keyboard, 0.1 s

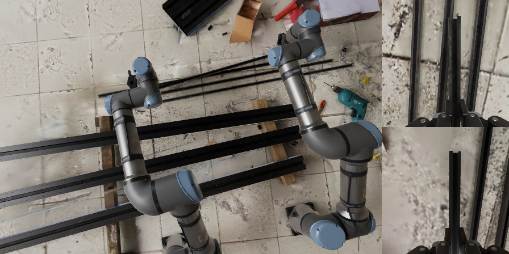R 469 1140 505, 0 100 0, 29 0 -96, 14. L -188 1139 309, 1 100 -1, -28 1 96, 14. Camera 1198, 0 100 9, 100 0 0

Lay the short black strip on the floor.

R> a1 w1 x14 L> a2 w6 x14
